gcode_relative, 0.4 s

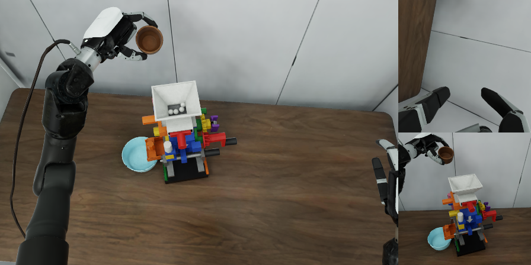R 392 -408 375, 90 11 -43, 39 24 89, 39, tips -6 126 182, -7 184 178, -16 123 108, -30 128 112, -51 130 118. L 633 110 399, 15 -73 -66, 82 -28 49, 63, tips 52 120 170, 48 202 164, 39 129 100, 54 131 101, 76 130 103. Camera 102 -56 1005, 44 4 -90, 8 -100 0

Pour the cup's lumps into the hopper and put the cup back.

T1 G91 G1 X0.0 Y0.0 Z0.0 A0.0 B0.0 C0.0 S44.2
T2 G91 G1 X20.4 Y32.0 Z-31.5 A-7.1 B2.2 C7.6 S16.4
